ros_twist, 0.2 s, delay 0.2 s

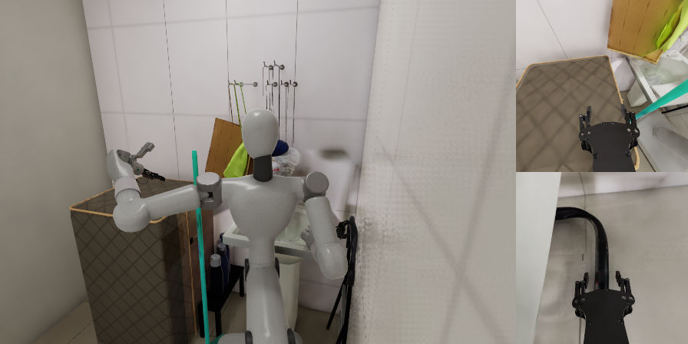R 225 -481 58, 41 -91 -5, -2 -6 100, 64. L 341 531 323, 74 -35 -57, -43 -90 0, 71. Camera -1074 79 783, 95 -6 -29, -6 -100 0

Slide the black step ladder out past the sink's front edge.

right_twist: {linear: {x: 0.018, y: -0.038, z: -0.007}, angular: {x: -0.01, y: -0.02, z: 0.03}}
right_gripper: {position: 0.060}
left_twist: {linear: {x: 0.000, y: 0.000, z: 0.000}, angular: {x: 0.00, y: 0.00, z: 0.00}}
left_gripper: {position: 0.071}
